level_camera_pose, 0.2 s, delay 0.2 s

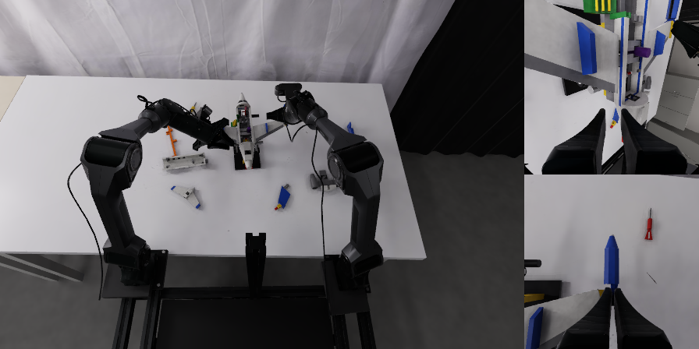R 109 792 672, -5 86 51, 100 0 9, 3. L -91 782 556, 74 68 2, 67 -74 6, 16. Camera 918, 2 87 49, 100 -2 0
R527698418495586551600500509003 L477696389574568502567426506016

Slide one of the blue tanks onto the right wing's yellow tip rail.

R527697418494585552600501510000 L477695389574568502567426506016
